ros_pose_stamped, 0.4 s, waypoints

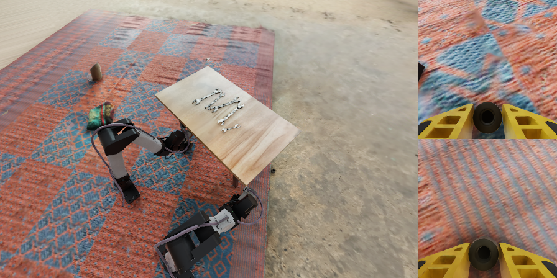R 410 -246 14, 61 11 -79, 15 -99 -2, 22. L 415 211 16, 73 14 -67, 19 -98 -1, 23. Camera 148 -276 909, 36 40 -84, 75 -67 0
right_pose: {position: {x: 0.4100, y: -0.2462, z: 0.0137}, orientation: {x: -0.942, y: -0.070, z: -0.326, w: 0.034}}
right_gripper: {position: 0.0225}
left_pose: {position: {x: 0.4150, y: 0.2109, z: 0.0156}, orientation: {x: -0.911, y: -0.085, z: -0.402, w: 0.041}}
left_gripper: {position: 0.0233}

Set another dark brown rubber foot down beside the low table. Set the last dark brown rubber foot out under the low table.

right_pose: {position: {x: 0.4119, y: -0.2480, z: 0.0164}, orientation: {x: -0.941, y: -0.068, z: -0.331, w: 0.028}}
right_gripper: {position: 0.0118}
left_pose: {position: {x: 0.4173, y: 0.2104, z: 0.0179}, orientation: {x: -0.909, y: -0.086, z: -0.406, w: 0.040}}
left_gripper: {position: 0.0125}
